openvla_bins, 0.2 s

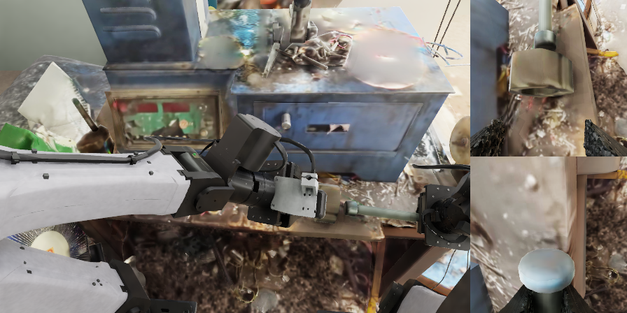R 363 120 578, 14 24 96, -15 96 -21, 19. L 113 77 544, 73 23 64, -16 97 -17, 59. Camera 564, -5 -65 -76

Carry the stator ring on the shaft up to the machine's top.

128 128 128 128 128 127 0 128 128 128 128 128 128 157
